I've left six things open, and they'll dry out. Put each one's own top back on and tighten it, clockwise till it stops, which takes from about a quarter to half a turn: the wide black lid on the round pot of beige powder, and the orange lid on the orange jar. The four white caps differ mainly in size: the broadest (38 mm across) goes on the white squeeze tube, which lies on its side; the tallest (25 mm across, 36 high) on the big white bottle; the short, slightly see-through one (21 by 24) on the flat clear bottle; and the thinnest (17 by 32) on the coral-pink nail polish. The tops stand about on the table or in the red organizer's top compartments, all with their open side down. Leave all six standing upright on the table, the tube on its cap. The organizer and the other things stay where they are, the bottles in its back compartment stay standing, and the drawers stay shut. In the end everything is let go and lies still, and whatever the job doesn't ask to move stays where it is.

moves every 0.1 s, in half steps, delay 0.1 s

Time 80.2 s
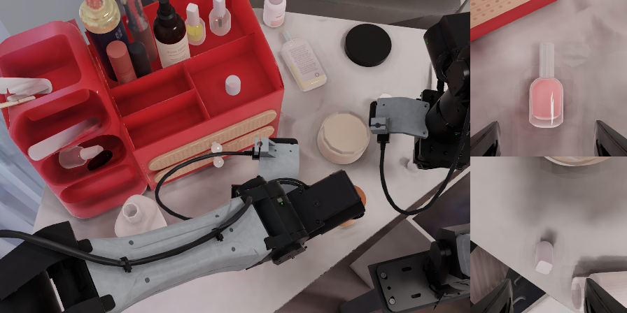C570 R570695326501600498515502599053 L513698309498589545600502500067

R508550479492500499500 L484548509497504508500
R508546479492500499500 L485546506497504508500
R506542479492500499500 L483542503497504508500
R506540479492498499500 L486536502497504506500
R506538479492498499500 L484534501495504505500
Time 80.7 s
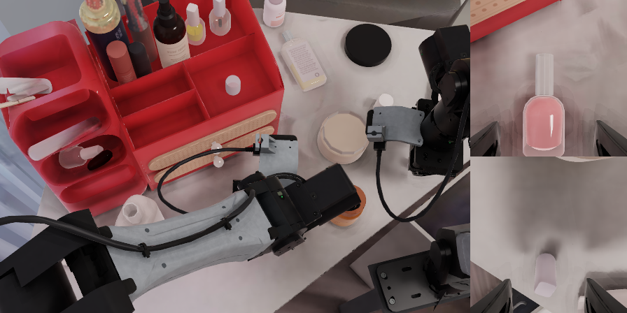C570 R570701326501600498515502599053 L513704312498589546600502500067

R506532479492498499500 L484532499495504507500
R504526487494498499500 L490526500497504504500
R503522492498498498500 L496520499500504500500
R504522490 L496516497
R505520485 L489516494
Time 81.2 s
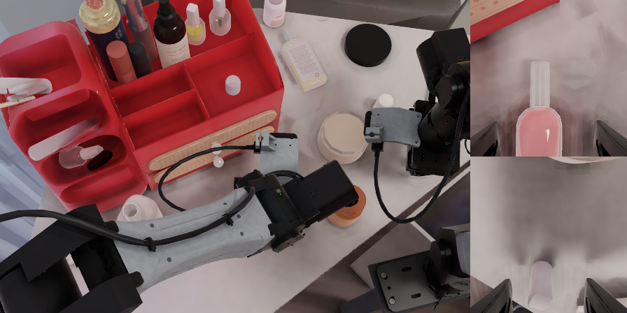C570 R570703327501600499515500599053 L514705313500589546600500500067

R505520481494500499500 L487516494497504506500
R505520481494500499500 L487516494497504506500
R505520481494500499500 L487516494497504506500
R505520483494500499500 L487516494
R505520483494500497500 L487516494
R505514485494500497500 L489514494
R504512489 L494508497
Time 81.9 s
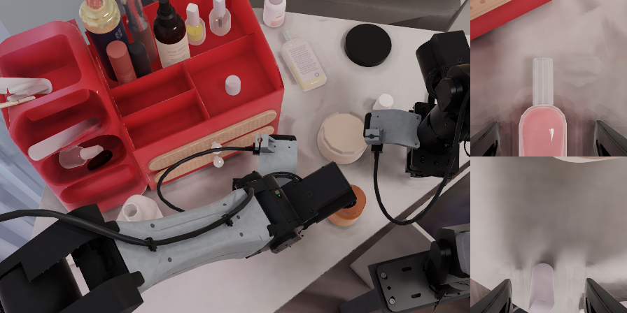C570 R570704327501600499515501599053 L512707313499589545600503498067

R504512489 L498504500
R504512489
R504512489
R504512489
R504510490
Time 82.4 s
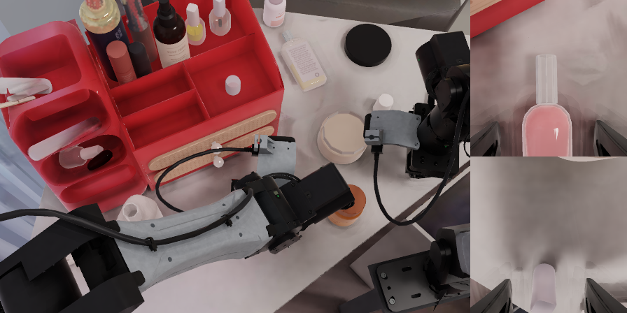C570 R570705326501600497515502599053 L512707313499589545600503498067

R503506494
R502504498
hold
hold
hold
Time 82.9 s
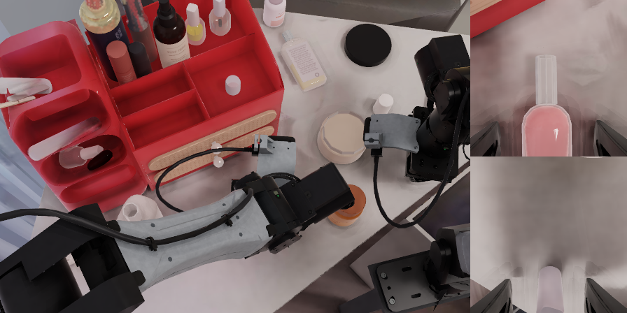C570 R571705325501600497515503599053 L512707313499589545600503498067

hold
R500500498500498500460 L500502500500498500460
R500500500500500500460 L500502500500498500460
R500500500500500500468 L498502500500500500460
R500500500500500500484 L498500500500500500471
R500498500500500500485 L496500497500500500472
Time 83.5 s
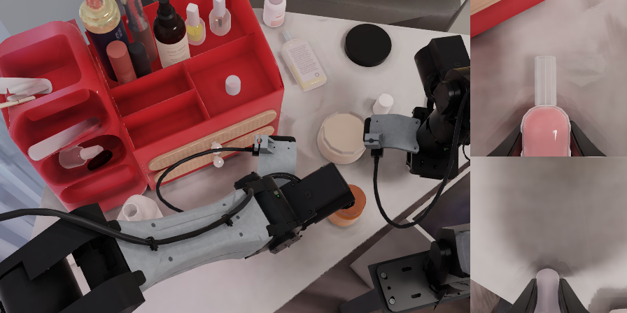C570 R571705325501600497515503599016 L513707313499589545600502498029

R500498500500500500485 L496500497500500500472
L496500497
R495458505504496503490 L502462498502500498490
R490416510505494505490 L507422497505502497490
R475402526510486510490 L506426489511508498490
